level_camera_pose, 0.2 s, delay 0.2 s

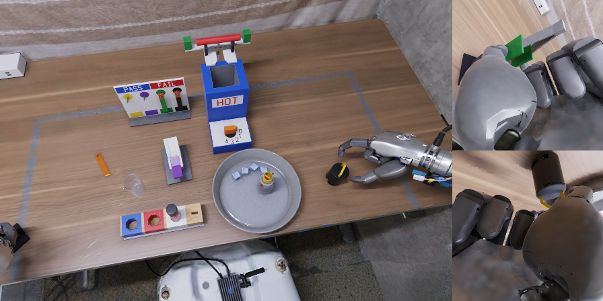R 318 687 303, -69 70 -19, 27 1 -96, 61, tips -18 -132 239, -16 -201 238, 4 -143 136, 26 -145 127, 36 -153 115. L -544 670 130, -70 31 64, 67 0 74, 23, tips -46 154 223, -46 185 224, -16 144 127, 5 147 123, 21 152 116. Camera 763, 0 89 46, 100 0 0
R579672326431570481527501404061t500500500i500500500m500500500r500500500l500500500 L364668283430531564567500574023t500500500i500500500m500500500r500500500l500500500

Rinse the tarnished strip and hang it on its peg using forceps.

R579670325432571481527501404064 L363666282429531563567500575023
